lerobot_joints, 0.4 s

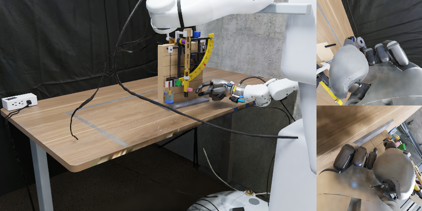R joints -71 -33 -45 -107 -14 -5 -44, 415 3 64, 46 71 -54, -84 55 0, 29, tips -81 -144 223, -78 -180 224, -38 -138 130, -17 -140 127, 0 -149 119. L joints -4 51 41 -131 57 -28 -60, 581 113 435, 69 53 -50, 67 -72 16, 28, tips -55 152 218, -56 191 220, -22 149 125, -2 151 121, 15 158 110. Camera -520 1135 496, 69 -64 -32, -68 -73 0
{"right_j1.pos": -71.3, "right_j2.pos": -32.8, "right_j3.pos": -45.4, "right_j4.pos": -107.2, "right_j5.pos": -13.6, "right_j6.pos": -4.8, "right_j7.pos": -44.2, "right_grip.pos": 31, "right_thumb_x.pos": -80.8, "right_thumb_y.pos": -143.6, "right_thumb_z.pos": 223.2, "right_index_x.pos": -77.6, "right_index_y.pos": -180.2, "right_index_z.pos": 223.9, "right_middle_x.pos": -38.4, "right_middle_y.pos": -137.5, "right_middle_z.pos": 129.9, "right_ring_x.pos": -16.9, "right_ring_y.pos": -139.7, "right_ring_z.pos": 127.3, "right_little_x.pos": 0.0, "right_little_y.pos": -149.0, "right_little_z.pos": 118.5, "left_j1.pos": -3.9, "left_j2.pos": 51.2, "left_j3.pos": 40.7, "left_j4.pos": -131.0, "left_j5.pos": 57.0, "left_j6.pos": -27.6, "left_j7.pos": -59.8, "left_grip.pos": 29, "left_thumb_x.pos": -55.5, "left_thumb_y.pos": 151.7, "left_thumb_z.pos": 218.5, "left_index_x.pos": -56.4, "left_index_y.pos": 190.9, "left_index_z.pos": 220.1, "left_middle_x.pos": -22.2, "left_middle_y.pos": 148.7, "left_middle_z.pos": 125.2, "left_ring_x.pos": -1.8, "left_ring_y.pos": 150.8, "left_ring_z.pos": 121.5, "left_little_x.pos": 14.9, "left_little_y.pos": 158.3, "left_little_z.pos": 110.5}

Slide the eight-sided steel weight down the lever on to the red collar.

{"right_j1.pos": -71.3, "right_j2.pos": -32.8, "right_j3.pos": -45.4, "right_j4.pos": -107.2, "right_j5.pos": -13.6, "right_j6.pos": -4.8, "right_j7.pos": -44.2, "right_grip.pos": 33, "right_thumb_x.pos": -80.4, "right_thumb_y.pos": -144.4, "right_thumb_z.pos": 223.0, "right_index_x.pos": -77.5, "right_index_y.pos": -180.1, "right_index_z.pos": 223.9, "right_middle_x.pos": -38.4, "right_middle_y.pos": -137.5, "right_middle_z.pos": 129.8, "right_ring_x.pos": -16.9, "right_ring_y.pos": -139.7, "right_ring_z.pos": 127.3, "right_little_x.pos": 0.0, "right_little_y.pos": -149.0, "right_little_z.pos": 118.5, "left_j1.pos": -5.1, "left_j2.pos": 50.1, "left_j3.pos": 42.7, "left_j4.pos": -133.3, "left_j5.pos": 60.0, "left_j6.pos": -29.7, "left_j7.pos": -60.3, "left_grip.pos": 0, "left_thumb_x.pos": -55.9, "left_thumb_y.pos": 151.0, "left_thumb_z.pos": 218.7, "left_index_x.pos": -56.6, "left_index_y.pos": 191.3, "left_index_z.pos": 220.2, "left_middle_x.pos": -22.2, "left_middle_y.pos": 148.7, "left_middle_z.pos": 125.1, "left_ring_x.pos": -1.8, "left_ring_y.pos": 150.9, "left_ring_z.pos": 121.5, "left_little_x.pos": 14.9, "left_little_y.pos": 158.4, "left_little_z.pos": 110.4}
